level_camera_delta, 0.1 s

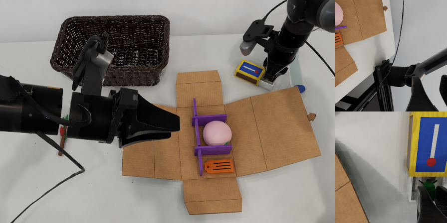R 236 586 444, -1 100 2, 55 -1 84, 15. L -20 346 179, 91 41 6, 41 -90 -10, 24. Camera 625, -4 86 50, 100 5 0

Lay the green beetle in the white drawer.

R500511499498500500499 L500500500500500500499
